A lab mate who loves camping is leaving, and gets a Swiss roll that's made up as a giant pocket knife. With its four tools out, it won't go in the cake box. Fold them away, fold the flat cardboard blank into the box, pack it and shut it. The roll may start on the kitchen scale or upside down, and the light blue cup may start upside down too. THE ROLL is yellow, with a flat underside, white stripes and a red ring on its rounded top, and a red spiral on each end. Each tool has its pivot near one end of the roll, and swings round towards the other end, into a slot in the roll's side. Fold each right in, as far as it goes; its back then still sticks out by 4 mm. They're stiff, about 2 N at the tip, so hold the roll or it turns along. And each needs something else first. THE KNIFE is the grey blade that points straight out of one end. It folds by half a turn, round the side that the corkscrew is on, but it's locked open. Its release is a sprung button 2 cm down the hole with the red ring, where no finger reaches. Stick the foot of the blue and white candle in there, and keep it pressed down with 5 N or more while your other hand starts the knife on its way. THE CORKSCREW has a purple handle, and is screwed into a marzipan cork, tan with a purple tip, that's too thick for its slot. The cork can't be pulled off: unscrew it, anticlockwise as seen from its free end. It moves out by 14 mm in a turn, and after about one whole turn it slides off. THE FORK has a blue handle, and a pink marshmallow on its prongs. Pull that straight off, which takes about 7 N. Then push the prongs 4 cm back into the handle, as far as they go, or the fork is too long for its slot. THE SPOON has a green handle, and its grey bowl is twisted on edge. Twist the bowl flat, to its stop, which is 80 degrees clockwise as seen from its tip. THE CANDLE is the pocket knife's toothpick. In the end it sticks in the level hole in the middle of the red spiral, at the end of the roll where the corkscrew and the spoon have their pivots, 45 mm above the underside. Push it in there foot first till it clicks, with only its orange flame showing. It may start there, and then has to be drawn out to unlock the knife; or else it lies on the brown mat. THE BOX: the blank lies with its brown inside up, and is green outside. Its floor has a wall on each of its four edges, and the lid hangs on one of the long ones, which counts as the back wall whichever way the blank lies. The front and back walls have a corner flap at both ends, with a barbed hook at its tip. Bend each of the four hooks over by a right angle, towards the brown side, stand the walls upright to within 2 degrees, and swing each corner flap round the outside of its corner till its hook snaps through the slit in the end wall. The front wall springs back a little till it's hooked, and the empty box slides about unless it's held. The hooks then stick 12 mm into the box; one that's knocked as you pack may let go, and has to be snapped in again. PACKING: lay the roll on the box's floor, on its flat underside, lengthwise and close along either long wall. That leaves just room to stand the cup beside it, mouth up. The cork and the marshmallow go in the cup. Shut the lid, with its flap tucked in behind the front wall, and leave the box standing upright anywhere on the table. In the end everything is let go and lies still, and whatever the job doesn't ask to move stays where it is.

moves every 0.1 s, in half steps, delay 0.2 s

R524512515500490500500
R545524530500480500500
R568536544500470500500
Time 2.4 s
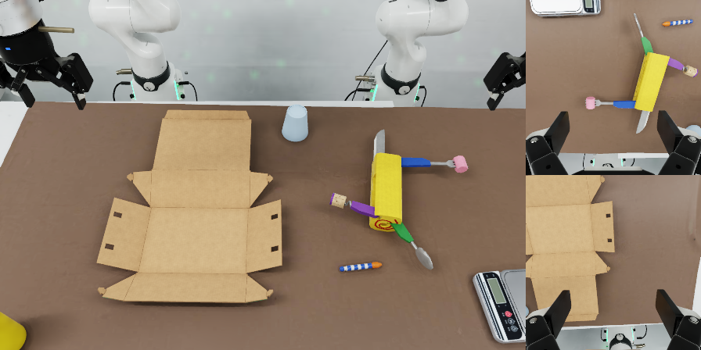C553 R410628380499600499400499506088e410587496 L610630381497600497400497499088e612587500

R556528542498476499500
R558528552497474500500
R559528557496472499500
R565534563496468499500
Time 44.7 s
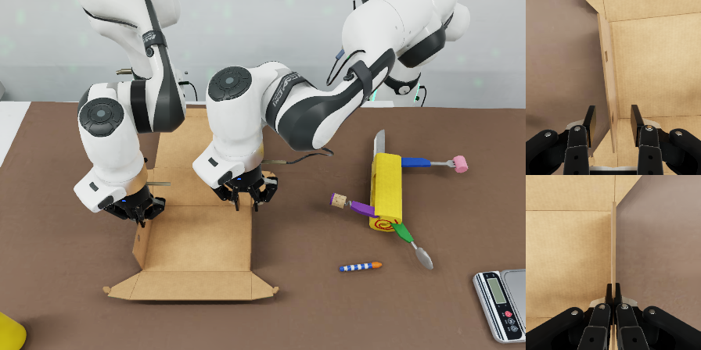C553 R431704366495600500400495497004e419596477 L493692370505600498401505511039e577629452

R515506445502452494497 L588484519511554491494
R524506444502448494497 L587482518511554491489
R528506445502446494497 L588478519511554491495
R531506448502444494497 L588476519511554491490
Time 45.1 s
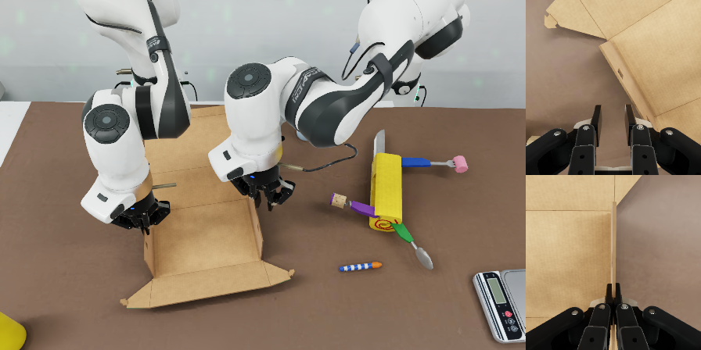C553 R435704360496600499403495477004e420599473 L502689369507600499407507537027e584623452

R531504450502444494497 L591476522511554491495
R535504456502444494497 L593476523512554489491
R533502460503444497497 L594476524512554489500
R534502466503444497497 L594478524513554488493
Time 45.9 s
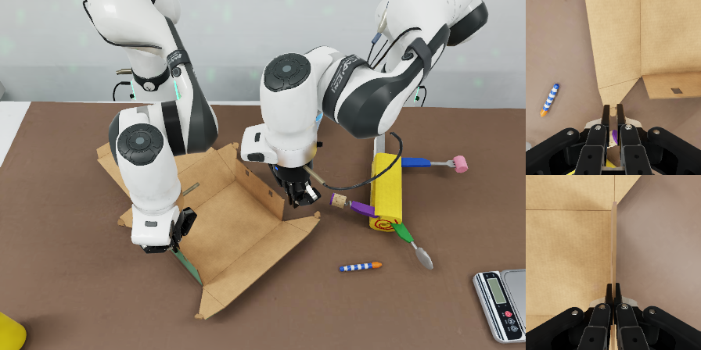C553 R453705351499600499430499429004e424606464 L518683367510600500441506581010e594617454

R530500486497442500497 L594476524513554488500
R531500492499442502497 L594476524513554488494
R531500494499442502497 L593478526513554488500
R530498502499442502497 L576486527510538488500
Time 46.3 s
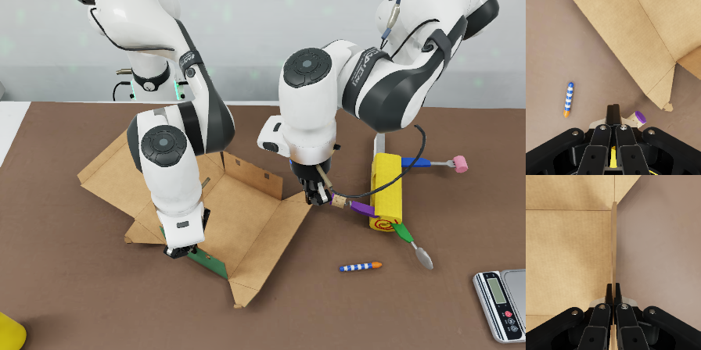C553 R462705350500600499453499412004e426609462 L526679366512599500466504594003e598614455

R529498506499442502497 L561492530509522489500
R528498510497442500497 L544498532506510490500
R528498513497442500497 L537502534506506490500
R524500521497442500497 L535502532506504490500
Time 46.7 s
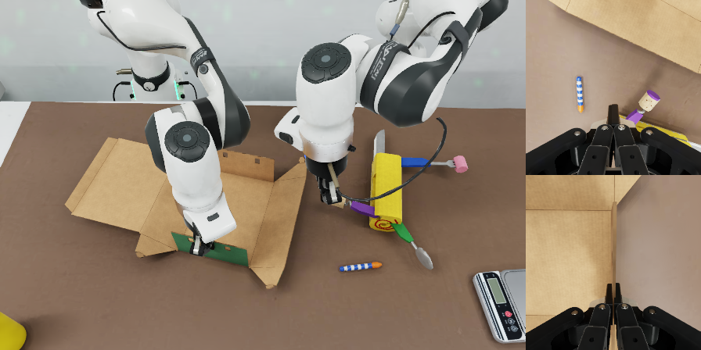C553 R471705353500600500480500402004e427609461 L533676365513599500484502599000e601612456

R522500526496440502497 L535500530505502491500
R519502534496440502497 L538500527505502491500
R516502540496440502497 L538498527505500491500
R511498546496442502497 L538498527505500491500
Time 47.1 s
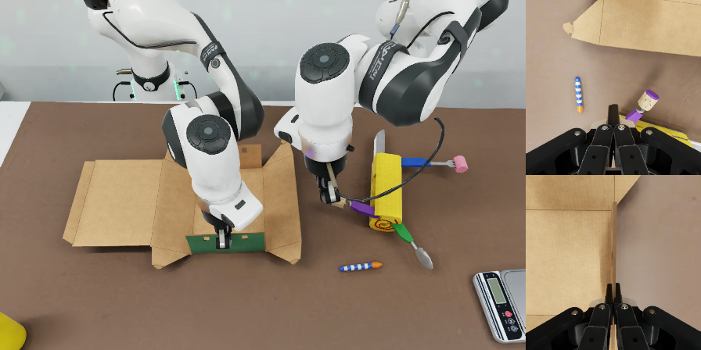C553 R480705357501600500508500400004e428609462 L532677366513599501486501599000e601612456

R506496552494442500497 L538498527505500491500
R501496558494440500497 L538498527505500491500
R498494561494440500497 L538498527505500491500
R490494565494440500497 L533498525504500493500
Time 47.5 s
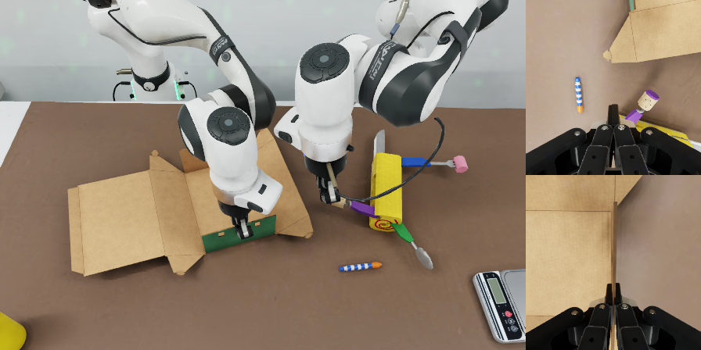C553 R488706363501600501535501407004e429608464 L533677366513599501486501599000e601611457

R486494564494442500497 L523500522504502495500
R479494566493442499497 L511502515
R476494566493442499497 L502504510
R470494566493440499497 L499506507
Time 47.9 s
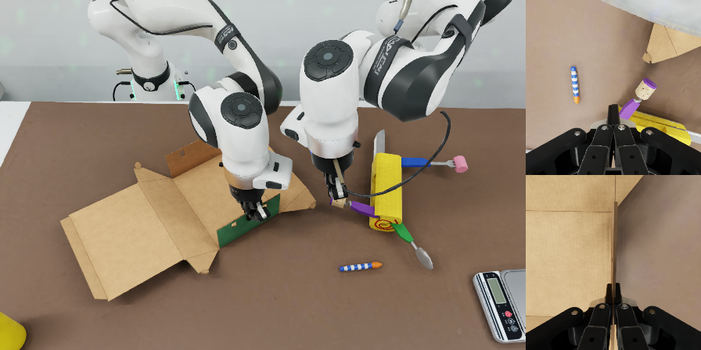C553 R492706372502600502561501420004e429604468 L537676368517599502486501599000e603610458

R469494568493440499497 L498506506
R463494568493442499497 L498504506
R461494569493442499497 L496504505
R458494569493442499497 L496504505
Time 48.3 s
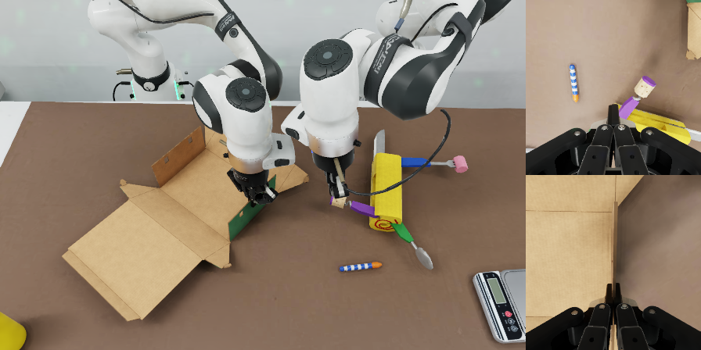C553 R494706382501600502581500441004e427600473 L537676369517598502486501599000e603609459

R456494568494444498497 L496504505
R460494550494460498497 L496504505
R459494546495464496497 L496504505
R460494542497466495497 L497504503
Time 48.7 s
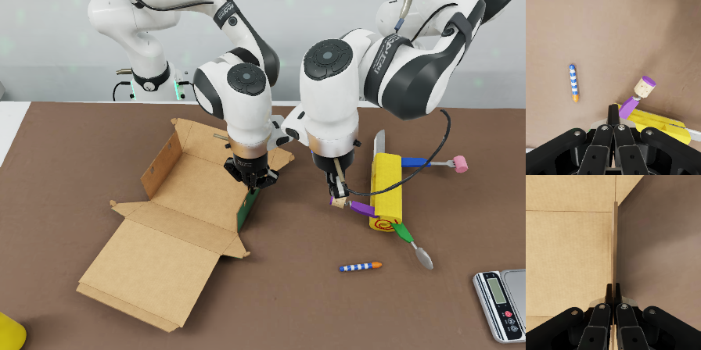C553 R493706391500600501594500466004e425596479 L537676369517598502486500599000e603609459

R458494541498466496497
R461494530497476495497
R464494527497478495497
R467494524497480495497
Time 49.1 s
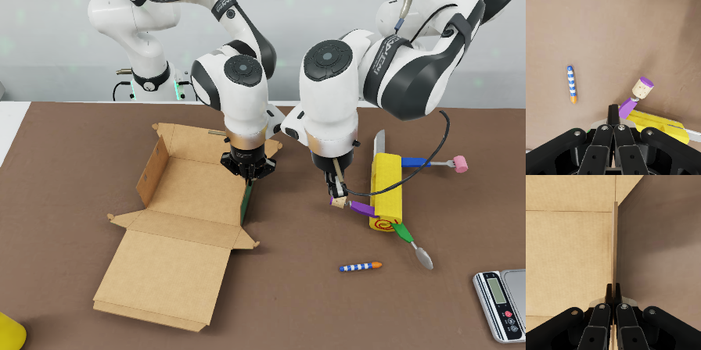C553 R491705396500600502599501483004e424593484 L537677369517599503486500599000e603609459

R467496524497478495497
R468496523497482495497
R469496524497480495497
R469496524497480495497
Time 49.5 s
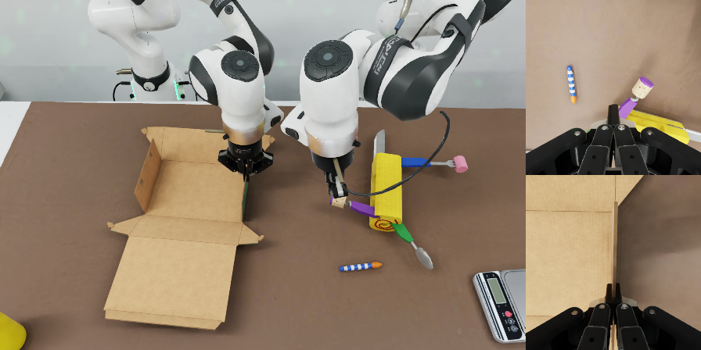C553 R490705399500600502600501493004e423592486 L537677369517599503486499599000e603609459

R470496520497484495497
R473496514497490495497
R474496509497494495497
R475496505497496495497
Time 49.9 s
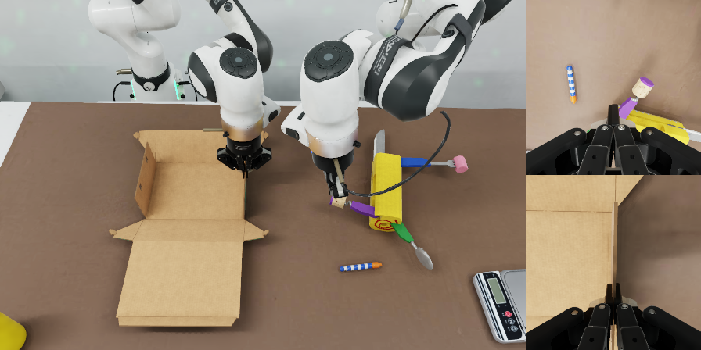C553 R489705401499600502600500502004e423591488 L537677369517599503486499599000e603609459

R475496505497498495497
R475498505497498495497
R475498505497498495497
R475498505497498495497
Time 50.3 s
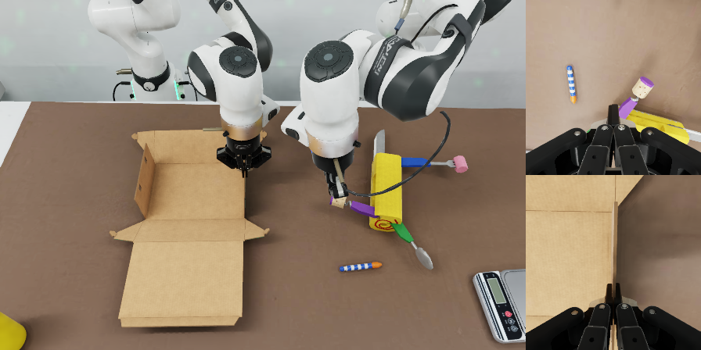C553 R489705402499600502600501503004e423591489 L537677369517599503486499599000e603609459

R475498505497498495497
R481498505497498495514 L477520496
R486498504497498495507 L455540494
R492498506495500496507 L434560492
R494500508 L437560491
R492500509498500499532 L431566486
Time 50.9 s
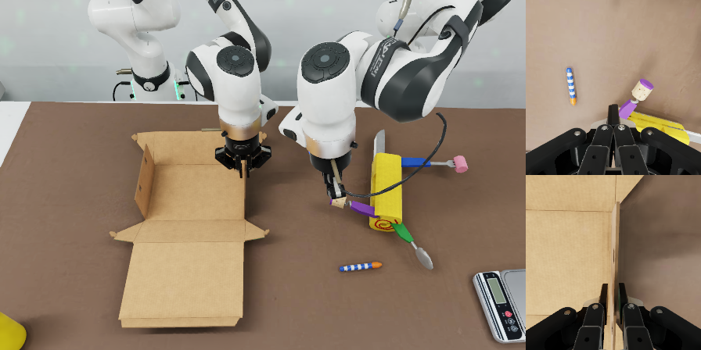C553 R488705401501600501600499504013e423591489 L535678370517599503487499599000e602610458

R487500510498502499534 L430566478497496500500
R484500507498502499533 L425568471
R484500507498502499520 L438556471494496498500
R484500507498502499507 L438562471494496498500
